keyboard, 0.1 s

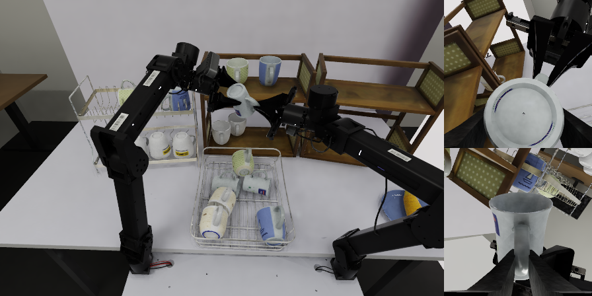R 106 362 619, -82 7 57, -48 47 -74, 13. L 45 340 645, 94 33 3, -11 37 -92, 61. Camera 704, 0 65 76, 100 0 0

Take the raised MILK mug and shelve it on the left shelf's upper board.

R> x13 L> x41
